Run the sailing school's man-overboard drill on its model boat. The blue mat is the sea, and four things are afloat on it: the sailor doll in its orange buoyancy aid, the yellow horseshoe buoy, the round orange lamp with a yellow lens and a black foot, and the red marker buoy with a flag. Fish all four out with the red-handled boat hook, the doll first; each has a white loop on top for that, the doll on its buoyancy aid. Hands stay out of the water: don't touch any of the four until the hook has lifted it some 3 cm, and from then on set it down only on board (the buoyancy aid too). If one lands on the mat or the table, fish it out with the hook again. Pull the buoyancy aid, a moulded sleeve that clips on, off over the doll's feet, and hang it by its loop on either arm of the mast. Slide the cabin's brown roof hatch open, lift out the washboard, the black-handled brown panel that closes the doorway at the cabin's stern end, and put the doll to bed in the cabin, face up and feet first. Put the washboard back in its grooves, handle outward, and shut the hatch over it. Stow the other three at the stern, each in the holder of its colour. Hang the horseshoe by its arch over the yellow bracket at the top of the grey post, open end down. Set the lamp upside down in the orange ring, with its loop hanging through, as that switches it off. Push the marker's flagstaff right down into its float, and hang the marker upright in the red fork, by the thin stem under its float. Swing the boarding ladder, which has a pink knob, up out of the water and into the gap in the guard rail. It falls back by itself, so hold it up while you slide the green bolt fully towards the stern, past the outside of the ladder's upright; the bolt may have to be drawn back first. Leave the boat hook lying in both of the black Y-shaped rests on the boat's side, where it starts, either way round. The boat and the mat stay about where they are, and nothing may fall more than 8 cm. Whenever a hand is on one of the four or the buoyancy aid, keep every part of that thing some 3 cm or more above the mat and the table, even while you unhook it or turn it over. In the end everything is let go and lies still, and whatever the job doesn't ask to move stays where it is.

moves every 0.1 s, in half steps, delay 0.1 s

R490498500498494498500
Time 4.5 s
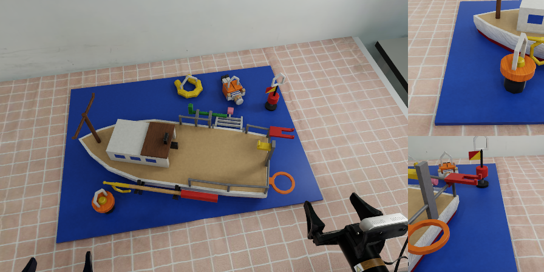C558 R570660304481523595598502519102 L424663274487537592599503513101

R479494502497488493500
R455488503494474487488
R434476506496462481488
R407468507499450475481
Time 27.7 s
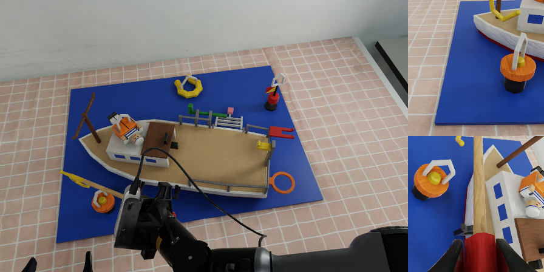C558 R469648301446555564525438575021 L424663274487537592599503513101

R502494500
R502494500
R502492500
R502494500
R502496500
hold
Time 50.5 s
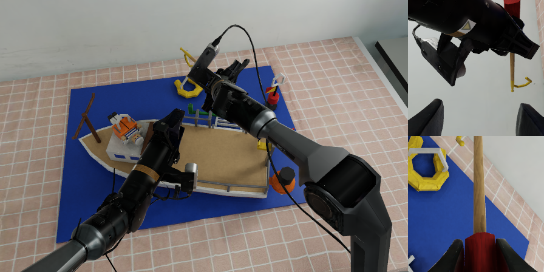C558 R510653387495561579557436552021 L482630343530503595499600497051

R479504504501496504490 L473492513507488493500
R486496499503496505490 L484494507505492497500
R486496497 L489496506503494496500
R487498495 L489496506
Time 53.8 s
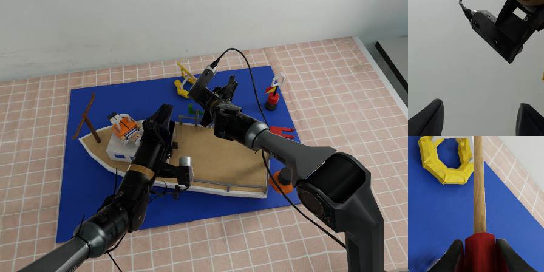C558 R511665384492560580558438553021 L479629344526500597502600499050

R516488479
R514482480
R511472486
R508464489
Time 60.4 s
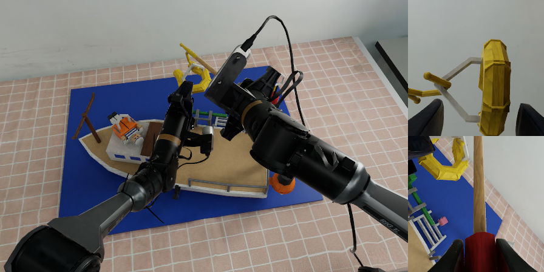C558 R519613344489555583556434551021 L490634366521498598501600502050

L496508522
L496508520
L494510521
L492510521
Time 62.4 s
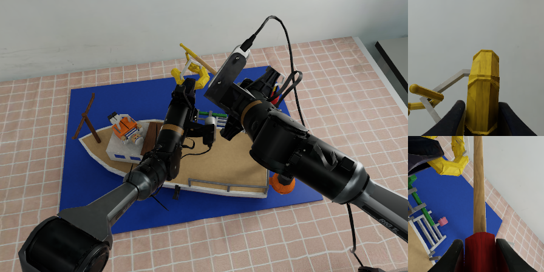C558 R519613344489555583556434551021 L490635372521499598501600500020

L498504500
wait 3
R500508500
R502516500
R502522502
R502522502 L500496498
R496514509 L502490498
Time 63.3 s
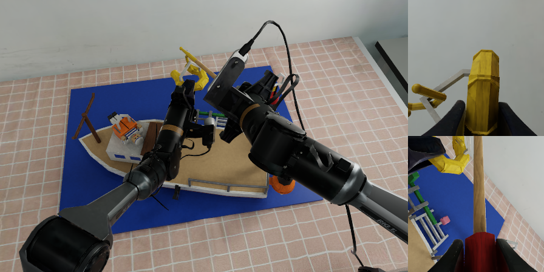C558 R519616344489555583555434551021 L490637372520501598501600499020

R491506515 L502488498
R480502529 L502490498
R473502544 L502490498
R468504551 L502490498
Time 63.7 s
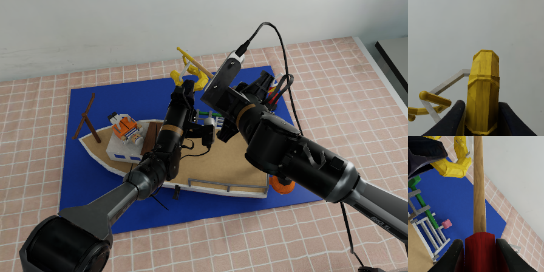C558 R516617348488554583556435551021 L490637372520501598501600499020

R466506550 L502490498
R472506541 L502492498
R477504534 L502494498
R488494522 L502494498
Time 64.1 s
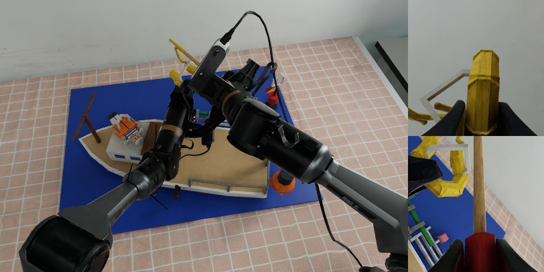C558 R512617354489554583555434551021 L489637372520501598501600499020

R491486513 L502494498
R496468509 L502496498
R502454511 L502496498
R524460515493500497490 L507500495497504495490
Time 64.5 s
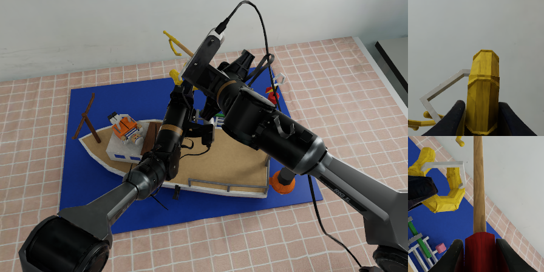C558 R509611356487553584556434551021 L489636372520500598501600500020

R543472519489498492490 L514502492492508490490
R579508525484496489490 L528510483480514478490
R604532530482492488490 L539520475469520470490
R628552531481492492490 L549530467457524461490
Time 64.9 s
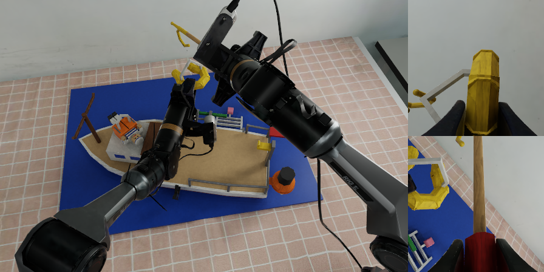C558 R520609361488559580552435556021 L492635371525504597513599493020

R635558530485490495490 L557534460449526456490
R637558528490494500490 L558538454442520454490
R637556528493496503490 L558540452437514455490
R637554526498502508490 L555540449435504457490
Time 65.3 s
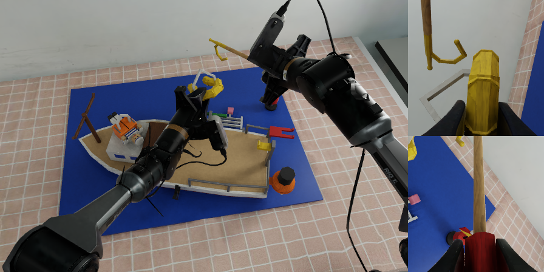C558 R548621367488566574549440562021 L501641364540525588537583459020

R639550527502506509490 L552534451435498459490
R628544525506510509490 L550528451436490461490
R618538523509512508490 L548526450436484463490
R588524517509510506490 L542526451441482470490
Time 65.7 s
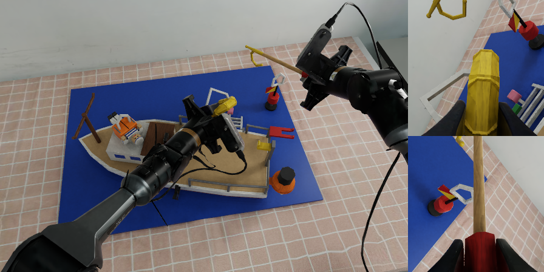C558 R567629370490566575554441560021 L507645357543543579553559439020

R549510509507506505490 L530522463456480477490
R533504506505504505490 L525522464457474480490
R518500503505502505490 L526520462457466480490
R512498502 L528522459454458477490
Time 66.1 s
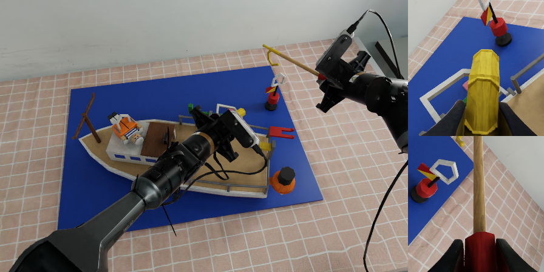C558 R575631371491564576557440557021 L513648351540556572569533436020

R504496501 L528524461459452480490
R502496500 L523528464465448483490
R502496500 L517528467475442483490
R502496500 L514524470483438482490
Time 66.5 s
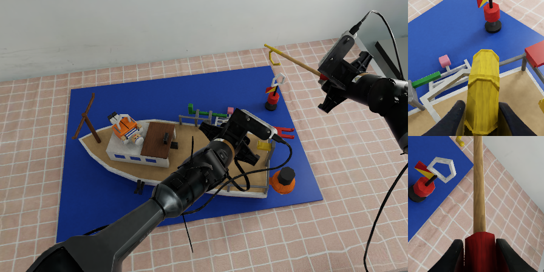C558 R575631371490563577557440556021 L519650342527566570589510456020

L511518476491440484490
L508512479497442485490
L501510486500454490490
L496508491501464494490
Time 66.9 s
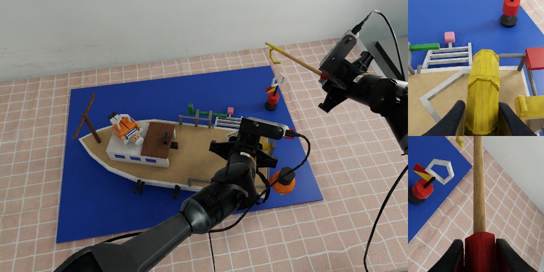C558 R575631371490562577558440556021 L522651337515566574598500481020

L492508498502478498490
L489506502502488502490
L491506504501494506490
L491508504500496508490
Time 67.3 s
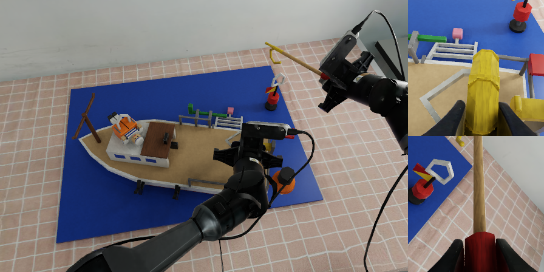C558 R575631371490563577558441556021 L522651336511565576599496488020

L491508504500496508490
L491508502500498508490
L493506503501498506490
L496504501
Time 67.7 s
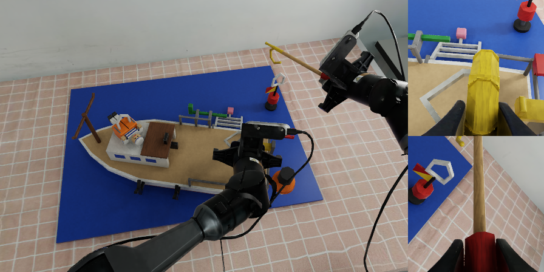C558 R575631371490563577558441556021 L521652337509565576599499490020

hold
hold
hold
hold
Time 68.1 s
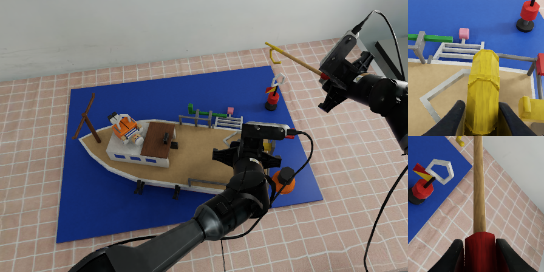C558 R575631371490563577558441556021 L521652337508565576599500490020

R500508502 L511502498
R500518502 L519504498
R497534504 L536504493
R497548504498500498490 L547506491
R495556505 L549506489498500500490
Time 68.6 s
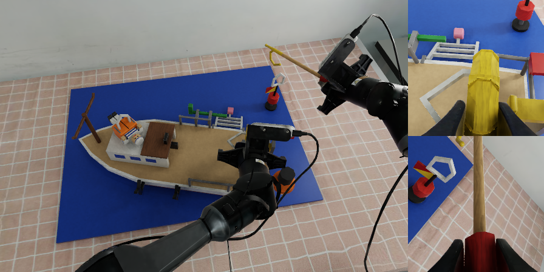C558 R575634371490562578558440555021 L526653336508564576599500490020

R493562507 L547506489
R492554509 L534504490
R493546507 L526504491
R493528507 L514506492
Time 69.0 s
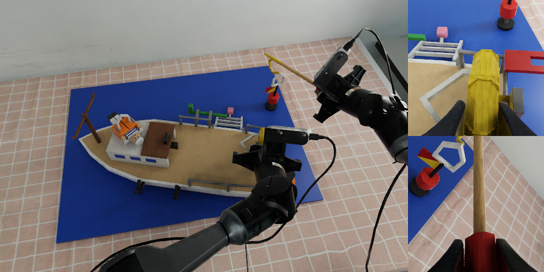C558 R576642372491562578558439555021 L533653335508564576599501490020

R493516505 L505508495
R496510501 L501512496
R498510498 L501516496
R502510492 L501522496
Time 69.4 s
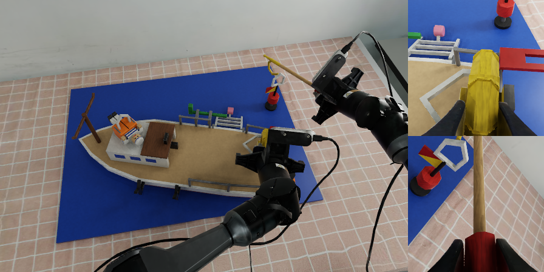C558 R575643372491562578558440555021 L533654335507564576599501490020

R505508487 L501524496
R510502481 L502520498
R516498479 L502516498
R515496476 L504512499
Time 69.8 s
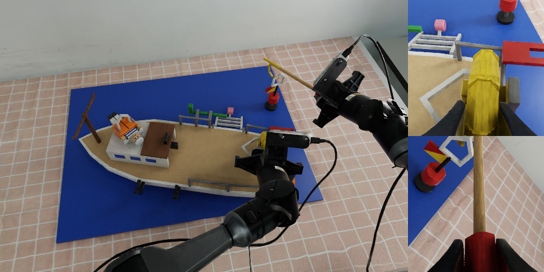C558 R577643369491562578557439555021 L533656334507565576600501491020

R515496476 L502510498
R511496476 L502508498
R509494475 L502508498
R506488479 L504504499
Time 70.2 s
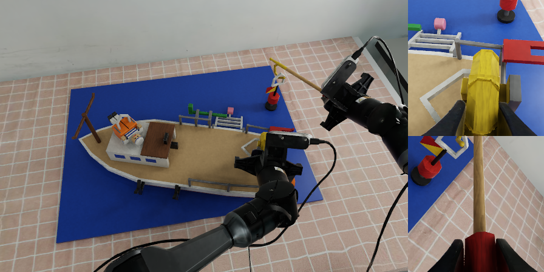C558 R580641366491561579557438554021 L533657334507565576600501491020

R503482482 L504504499
R499470485 L502504498
R498458491 L502504498
R497452495
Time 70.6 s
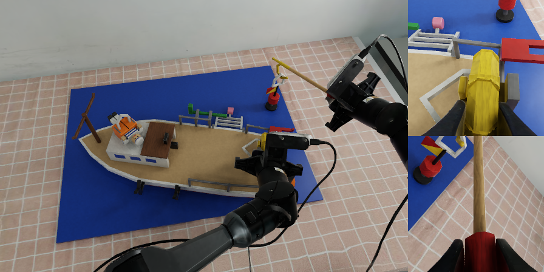C558 R580637364490562578557439555021 L533657334508565576599500490020

R498456498
R496460497
R498474498
R498478498
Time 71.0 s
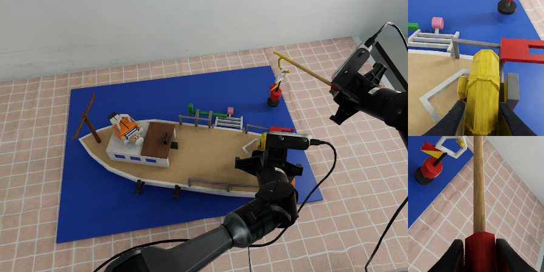C558 R580631364491562578557440556021 L534657334508565576599500490020

R496478499
R496476499
R496476499
R496482499
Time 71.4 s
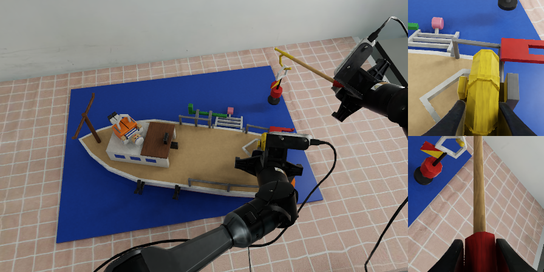C558 R581628364491563577557440556021 L534657334508565576599500490020

R496482499500498500490
R496482499
R496484499
R496488499
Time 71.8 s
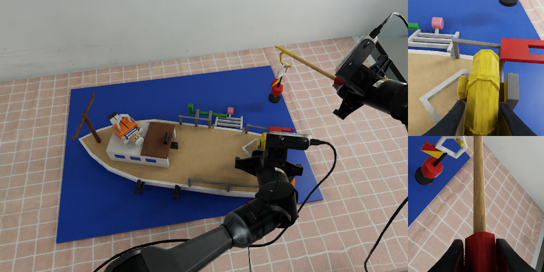C558 R580627364490562577557440556021 L534657334508565576599500490020

R496492499
R498494500
R498494500
R498494500
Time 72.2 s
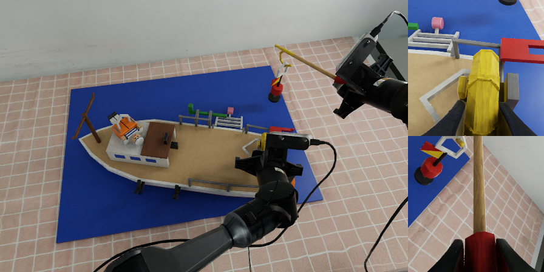C558 R580626364490562577557440556021 L534657334508565576599500490020

R498494500
hold
hold
hold
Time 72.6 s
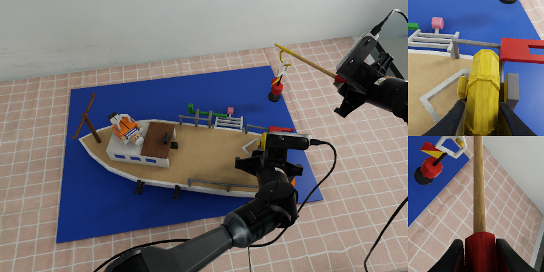C558 R580625364490563577557440556021 L534657334508565576599500490020

hold
hold
L500500500500502500514
L500500500500502500514
L500500500500500500512
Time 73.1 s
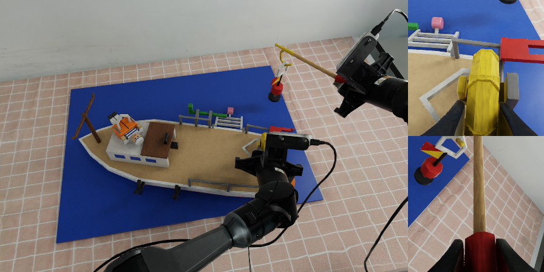C558 R580625364490563577557440556021 L534658334508565576599500489031

L498496502
L497496504
L497496504
L497496504
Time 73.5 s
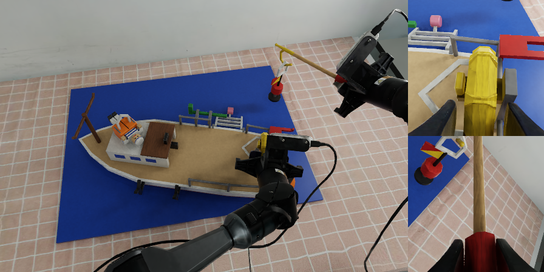C558 R580625364490563577557440556021 L534658334508565576599500489033

L496490497
L496484491
R491496494 L495470475
R482490488 L491460460
R460478474502498500490 L481454452500504502500
R442470462502496502490 L471452450501510506500
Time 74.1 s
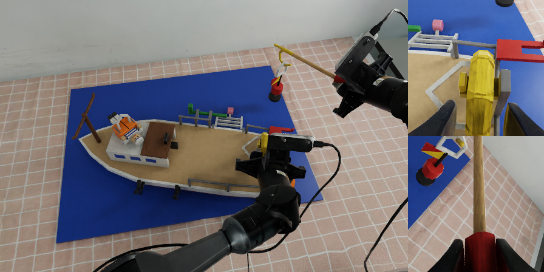C558 R578624363490563577557440556021 L533651329509564576599499489033

R427462447502494502490 L445456459506524511509
R418464437502494502490 L429460468511536516510
R418468429504494503490 L405464476521550520515
R421472426504494503490 L387464486526556521511
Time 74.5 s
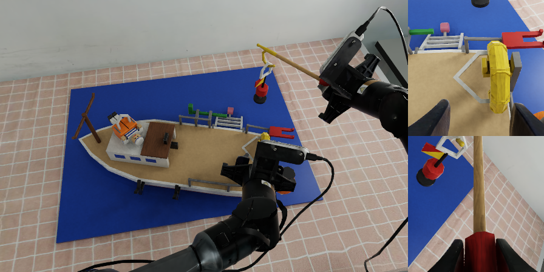C558 R564617354486561578555439557021 L522644322518563576596506472046

R428486419501492504490 L371466481533560519517
R433498412501492504490 L368468475535560517512
R448518409501492504490 L367472460540558516516
R461534407503490505490 L367474452544554517510
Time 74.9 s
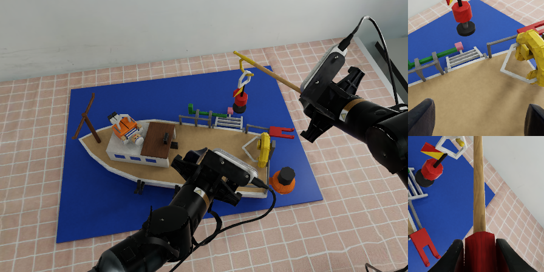C558 R551614339480558579553439559021 L499638319538551577582521446067

R481550419504492503490 L382484445538546515510
R493540452 L419490454533530510505
R499540463504496501490 L416492449539526511500
R499540475506494501490 L408490448545518511500
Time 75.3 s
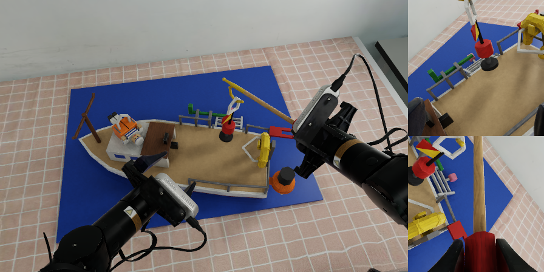C558 R550622328477558578552440560021 L479635311552537578566541437077

R500546480506494503490 L397490443547514511500
R498544491 L426494453537512509500
R496540499 L452496462527510507500
R495534503 L480500478513506505500
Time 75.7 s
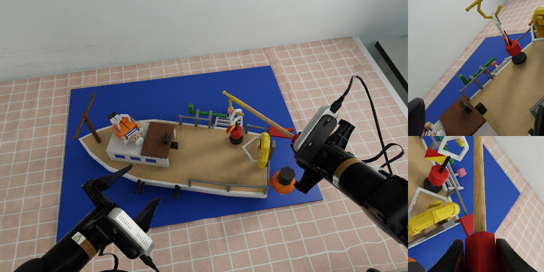C558 R550629325475557578552440561021 L466633304554523581561555443077

R495530503 L494502489506504503500
R496528501 L499504496
R498530502 L500506498
R500526500 L498506500
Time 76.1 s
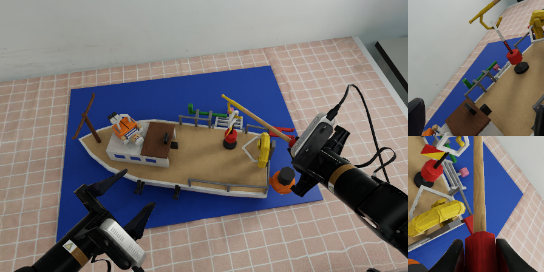C558 R550633326474556579553439560021 L465632303555522581559558444077

R498520500 L498506500
R498514500 L500506500
R498510500 L500506500
R498508500
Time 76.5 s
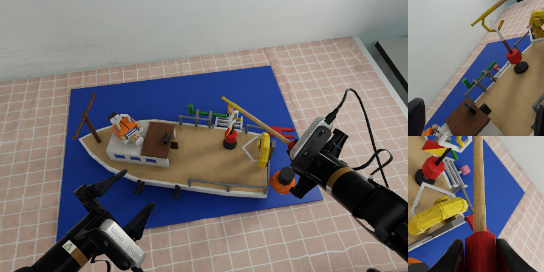C558 R550634326475555579553439559021 L465633303555522581559558444077

R498508500
R498508500
R498506500
R500504500
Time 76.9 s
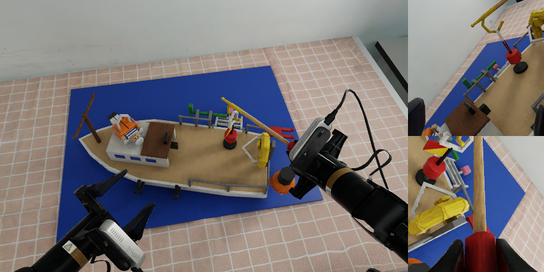C558 R550635326474555579552439560021 L465633302555522581559558444077

hold
hold
hold
hold
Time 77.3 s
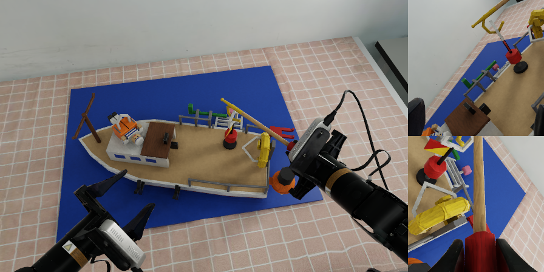C558 R550635326474555579552439560021 L465633302555522581559558444077

R495502505
R490502510
R479502523
R469502533
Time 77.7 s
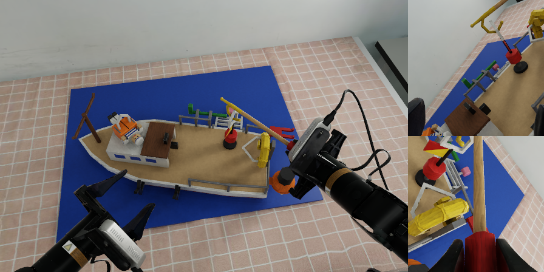C558 R549635326474555579551438559021 L465633302555522581559558444077

R462500540
R460496541
R467496534
R474494528
